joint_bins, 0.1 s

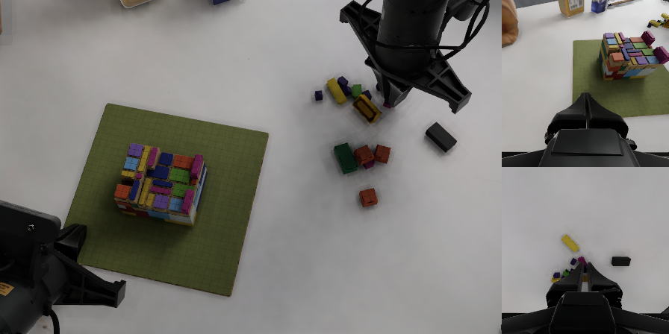R joints 25 116 -67 -2 51 74, 336 -246 26, -5 -3 -100, -90 -43 6, 6. L joints -32 103 -15 1 -43 2, 271 133 13, 62 -40 -68, -54 -84 0, 0. Camera 8 -3 688, 39 -9 -92, -27 -96 -2

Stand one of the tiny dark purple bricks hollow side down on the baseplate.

129 128 128 128 116 121 0 128 128 128 128 128 128 0
